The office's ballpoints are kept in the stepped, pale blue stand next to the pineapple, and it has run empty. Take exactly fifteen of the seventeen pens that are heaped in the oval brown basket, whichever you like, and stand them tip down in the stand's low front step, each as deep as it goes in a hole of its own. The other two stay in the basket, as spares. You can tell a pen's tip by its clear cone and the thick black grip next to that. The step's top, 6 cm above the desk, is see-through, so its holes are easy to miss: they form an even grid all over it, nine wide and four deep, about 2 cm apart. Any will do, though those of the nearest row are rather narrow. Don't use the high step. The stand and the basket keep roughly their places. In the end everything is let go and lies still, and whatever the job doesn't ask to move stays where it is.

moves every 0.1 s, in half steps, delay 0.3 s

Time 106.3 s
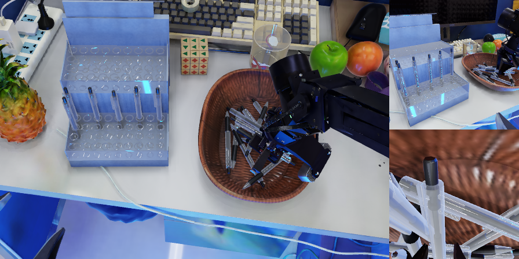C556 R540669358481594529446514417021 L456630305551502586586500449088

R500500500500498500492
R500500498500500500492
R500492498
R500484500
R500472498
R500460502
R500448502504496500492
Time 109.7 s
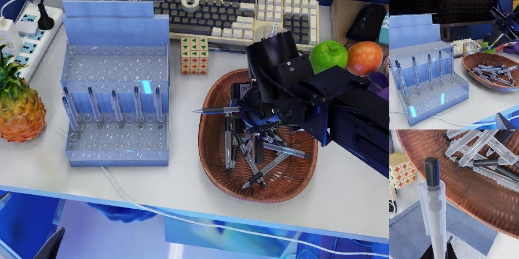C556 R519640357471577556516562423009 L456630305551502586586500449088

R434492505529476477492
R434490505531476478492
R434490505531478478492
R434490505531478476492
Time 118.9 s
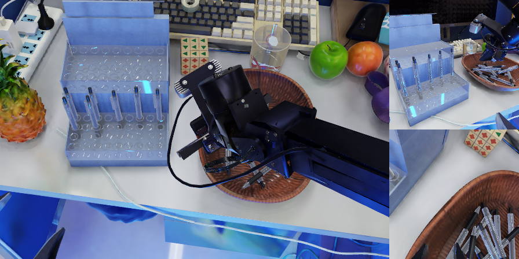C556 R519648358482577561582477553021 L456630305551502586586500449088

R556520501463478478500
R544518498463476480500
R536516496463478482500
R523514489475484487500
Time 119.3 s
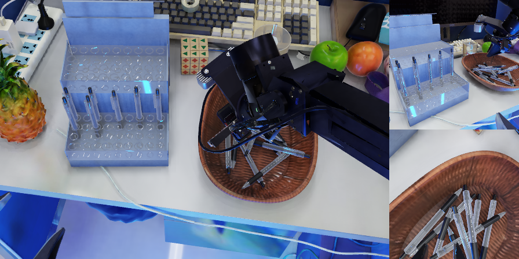C556 R530649361486588545572478565021 L456630305551502586586500449088

R519512487473484489500
R516508495471482488500
R516510491474486491500
R517510487474486493500
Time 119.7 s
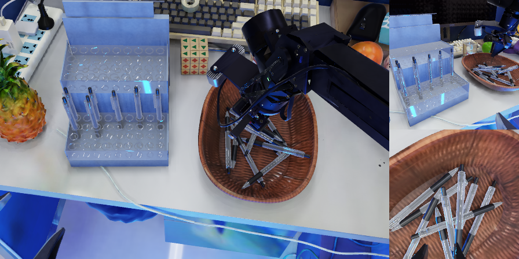C556 R534651363491595528563483576021 L456630305551502586586500449088

R512506491474486493500
R513508489472484493500
R515508487474488493500
R515506489478490495500
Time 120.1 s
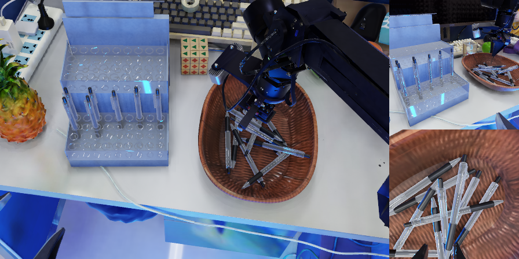C556 R537652365495599515556491583021 L456630305551502586586500449088

R511504487484494497500
R505502484490496499500
R501500486492498502500
R499500488494500502500
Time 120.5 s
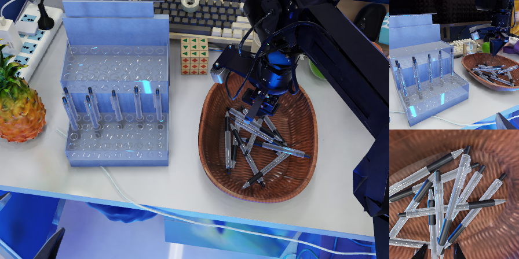C556 R540653366498600505550497586021 L456630305551502586586500449088

R499500488494500502500
R501502486
R501502490
R500500494
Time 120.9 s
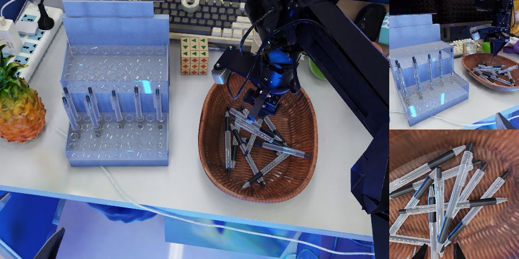C556 R540653365498600503550498587021 L456630305551502586586500449088

hold
hold
hold
hold
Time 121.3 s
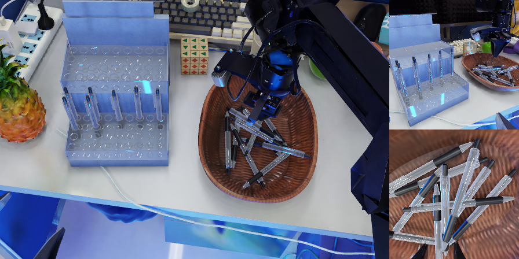C556 R540653364498600501550500587021 L456630305551502586586500449088

R488508505
R476518509
R470540508
R472556509
R484556509
R492552508
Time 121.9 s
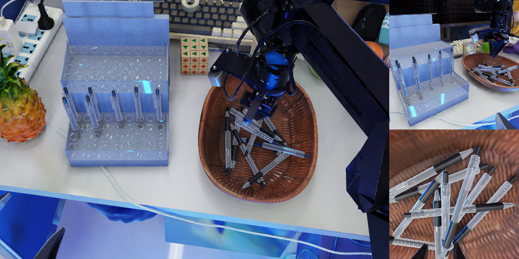C556 R537656365497600501549500587021 L456630305551502586586500449088

R494538506
R496532506
R496526504
R496522502
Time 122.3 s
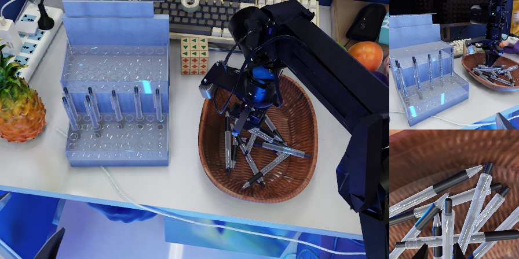C556 R535666366497600501549500587021 L456630305551502586586500449088

R496516502
R498512502
R498508500
R498504500
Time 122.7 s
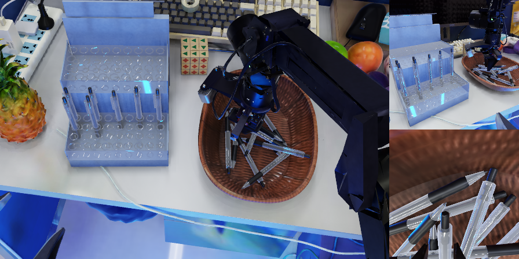C556 R535668366497600501549500587021 L456630305551502586586500449088

R498504500500500500480
R498504500500500498480
R498504500500500500491
R498504500500500500491
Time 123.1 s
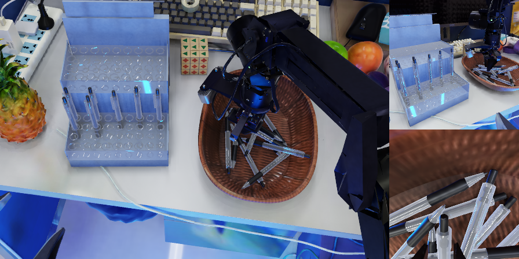C556 R535668366497600502549500587010 L456630305551502586586500449088

R498504500500500500491
R500496498
R500488498
R502476496
R502464494
R504448494504502502491
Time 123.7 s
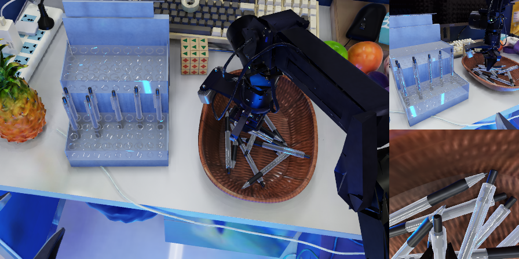C556 R535668366497600501549500587010 L456630305551502586586500449088

R506436494508504504491
R508428494517508511491
R508430492525512515491
R506432500529514519491
